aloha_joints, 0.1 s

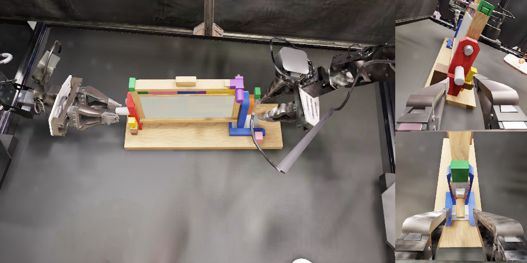R joints -47 4 46 78 34 -118, 189 -134 75, -6 71 -70, 99 10 1, 34. L joints 59 24 69 -123 79 158, 152 170 73, 3 -99 -17, -92 -10 37, 33. Camera -168 -42 699, 42 5 -90, 11 -99 -1
[1.023, 0.425, 1.199, -2.154, 1.372, 2.764, 0.46, -0.819, 0.067, 0.807, 1.355, 0.601, -2.062, 0.47]

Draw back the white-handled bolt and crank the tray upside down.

[1.002, 0.432, 1.174, -2.169, 1.365, 2.748, 0.48, -0.806, 0.081, 0.805, 1.384, 0.591, -2.085, 0.47]
